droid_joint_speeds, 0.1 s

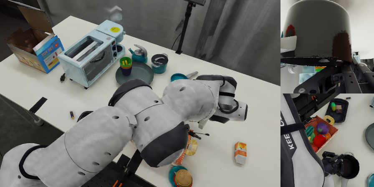R joints -36 57 3 -76 49 96 -136, 622 -168 100, 12 85 -52, -99 16 4, 8. Camera 72 -255 871, 53 28 -80, 47 -89 0

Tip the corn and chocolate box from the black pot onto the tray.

[-0.02, 0.11, 0.02, 0.11, -0.02, -0.03, -0.06, 1.00]
